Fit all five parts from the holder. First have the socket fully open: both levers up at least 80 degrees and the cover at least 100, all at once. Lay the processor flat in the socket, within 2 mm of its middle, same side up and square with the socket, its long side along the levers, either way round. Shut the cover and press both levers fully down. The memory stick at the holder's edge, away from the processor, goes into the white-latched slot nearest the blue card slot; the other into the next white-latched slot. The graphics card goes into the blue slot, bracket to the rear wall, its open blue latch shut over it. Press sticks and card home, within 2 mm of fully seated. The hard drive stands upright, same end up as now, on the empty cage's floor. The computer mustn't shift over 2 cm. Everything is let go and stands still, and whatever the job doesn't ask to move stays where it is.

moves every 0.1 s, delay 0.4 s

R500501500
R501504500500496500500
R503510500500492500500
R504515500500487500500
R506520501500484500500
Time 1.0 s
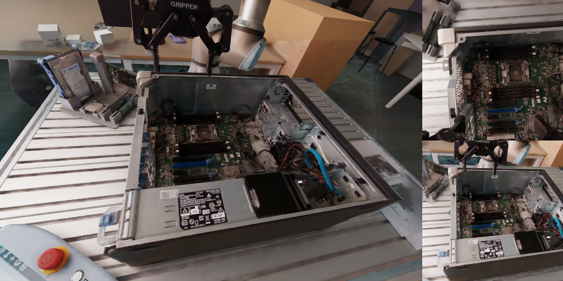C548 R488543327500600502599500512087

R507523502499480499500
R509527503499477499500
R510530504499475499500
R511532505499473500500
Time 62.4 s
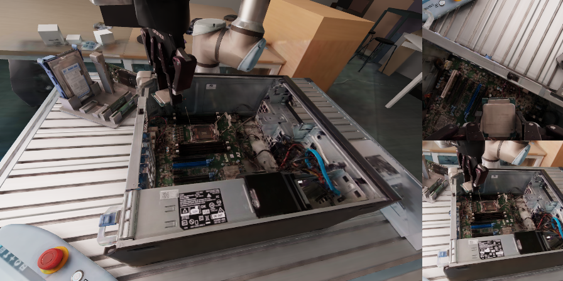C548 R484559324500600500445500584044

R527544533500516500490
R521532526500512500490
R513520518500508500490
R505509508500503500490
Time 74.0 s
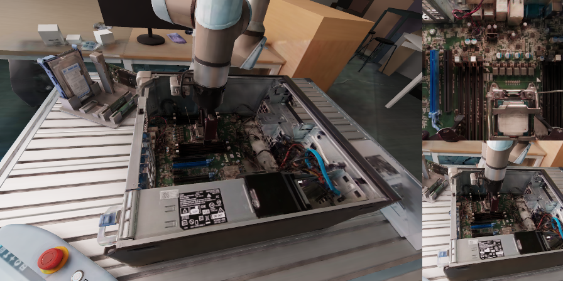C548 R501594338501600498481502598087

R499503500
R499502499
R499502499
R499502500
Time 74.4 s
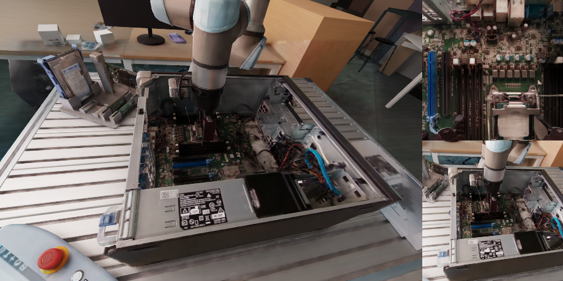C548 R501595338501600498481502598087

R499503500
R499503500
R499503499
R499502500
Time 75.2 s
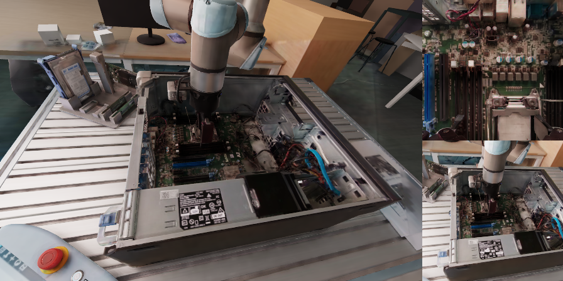C548 R500597338501600498481502598087

hold
hold
hold
hold
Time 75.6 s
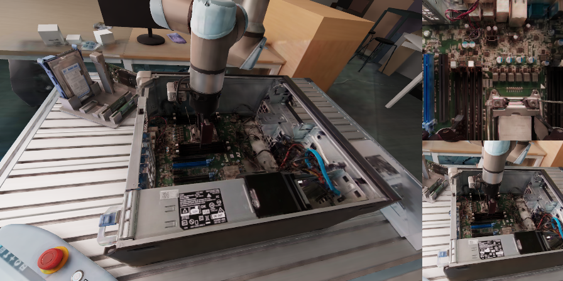C548 R500597337501600498481502598087

R498495499
R496490497
R494485495
R493485494
R493485494
R496490496
R493492496
R490493497
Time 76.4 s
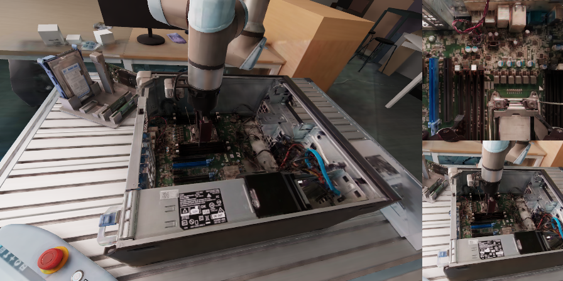C548 R498593336501600499481501598087

R485490495
R486490495
R487491495
R487493496
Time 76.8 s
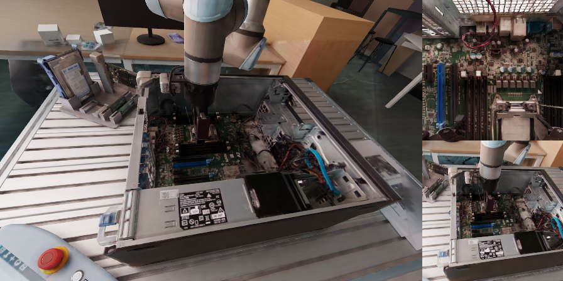C548 R496591335501600499481501598087

R486495497
R484495496
R486496497
R487497497
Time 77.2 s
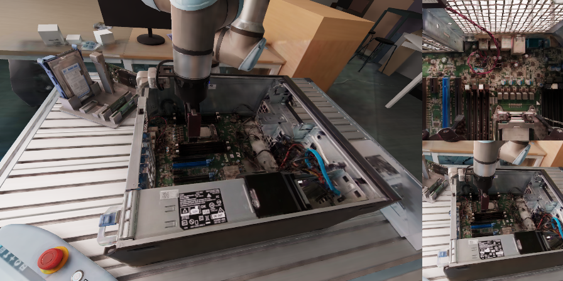C548 R491588334501600499481501598087

R488497499
R489498503
R490498506
R494499509
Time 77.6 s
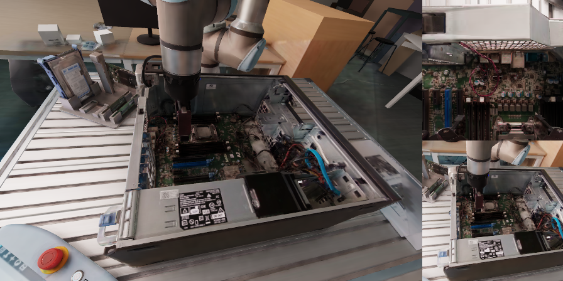C548 R486586333501600499481502598087

R496500509
R500500509
R501500507
R504499505
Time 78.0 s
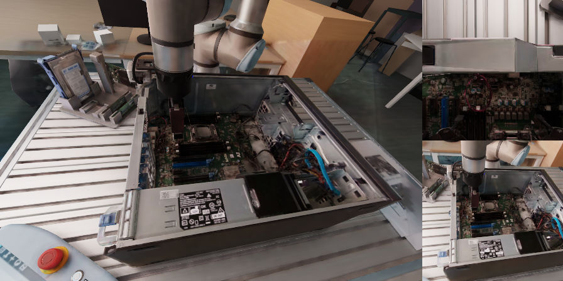C548 R482586334501600499481502598087

R506499503
R510498503
R514497503
R516496503
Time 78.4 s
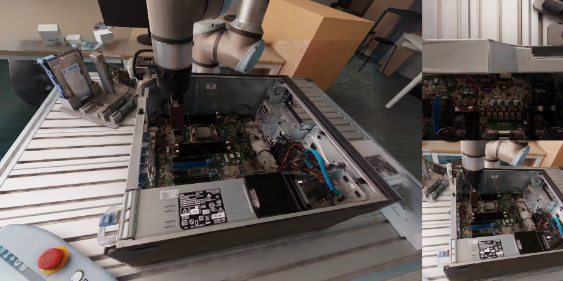C548 R482586337501600499481502598087

R516498503
R516499503
R516500503
R513500502
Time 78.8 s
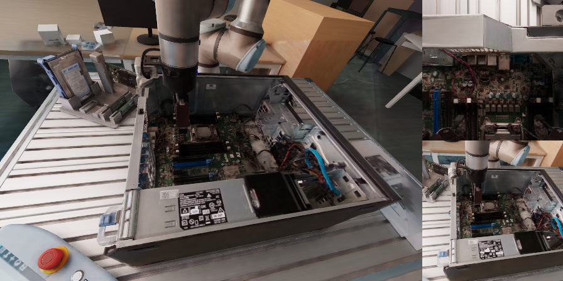C548 R486585338501600499481502598087

R513502503
R513504503
R515505503
R512505502
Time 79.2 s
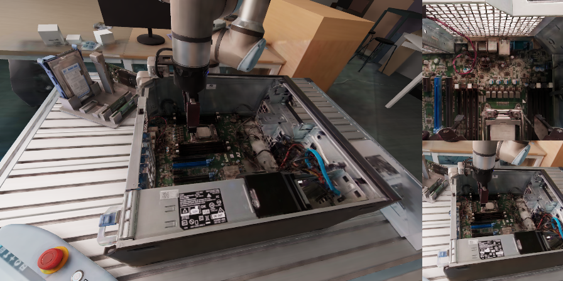C548 R492585339501600499481502598087

R511507502
R510508502
R510509502
R509508502
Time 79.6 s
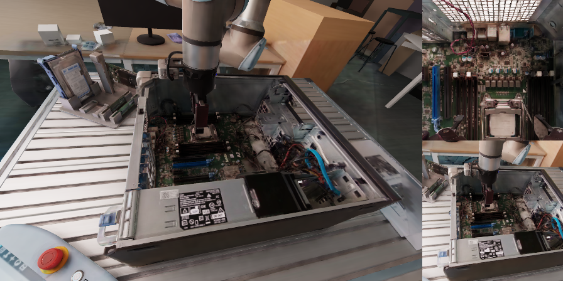C548 R497586340501600498481502598087

R506506501
R505506501
R504507501
R505508501
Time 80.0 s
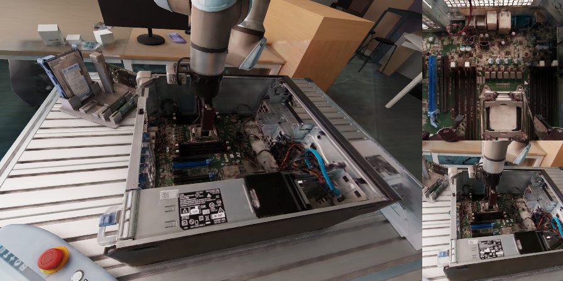C548 R500589341501600498481502598087

R504507501
R504506501
R503506501
R503505500
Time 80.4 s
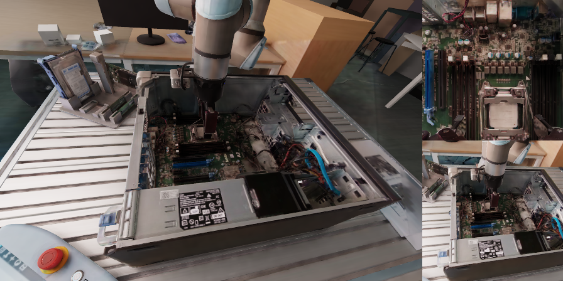C548 R502591341501600498481502598087

R502504500
R502503500
R501504501
R501504501
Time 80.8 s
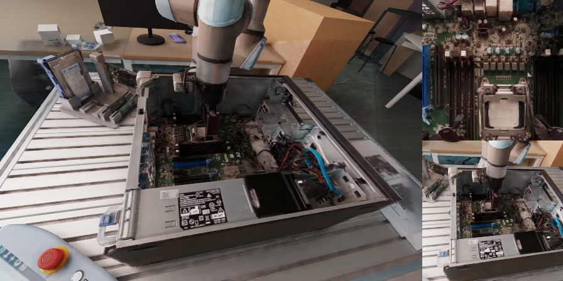C548 R503594341501600498481502598087

R501504501
R502503500
R502503500
R502502500
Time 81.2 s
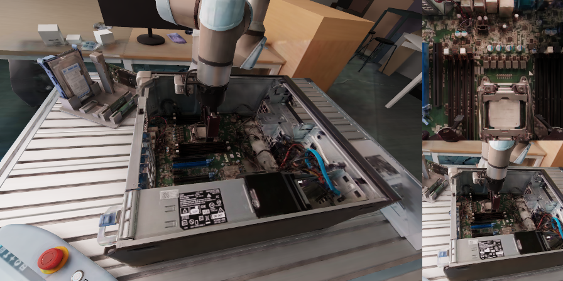C548 R504595342501600498481502598087

R501502500
hold
R500502500
R501502501
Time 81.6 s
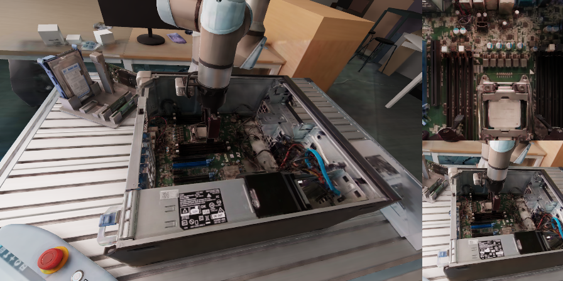C548 R504596342501600498481502598087

R501503501
R501503500
R500502500
R501502500
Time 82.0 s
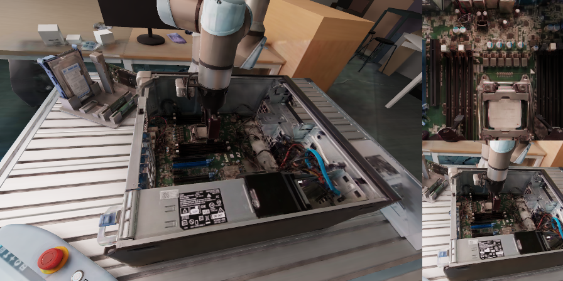C548 R504597342501600498481502598087

R500502500
R500503500
hold
hold
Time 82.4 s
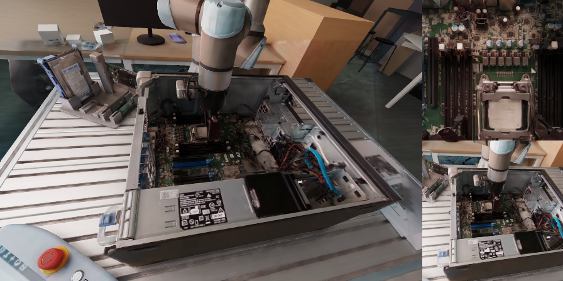C548 R505598342501600499481502598087

hold
hold
hold
hold
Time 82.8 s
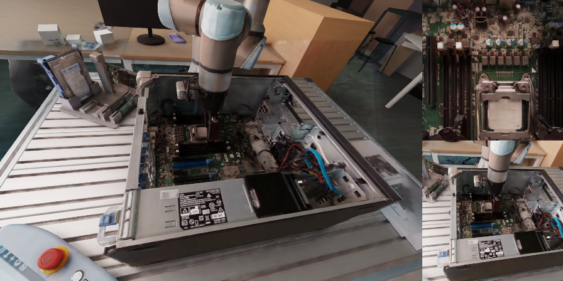C548 R505599342501600498481502598087

R500494500501500501500
R501488500502500501500
R501482499503500501500
R501482498503500501500
R501483498503500501500
R503483499504500501500
R504483500504500501500
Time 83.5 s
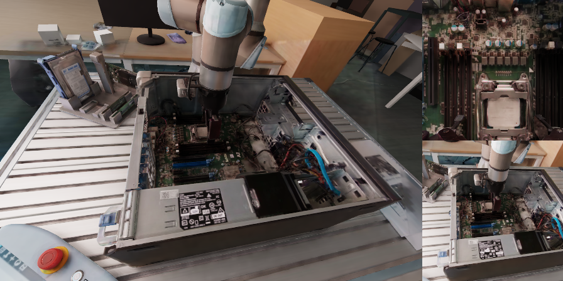C548 R505595342500600501481499598087

R505483500504500501500
R503489500
R507492500
R511494501
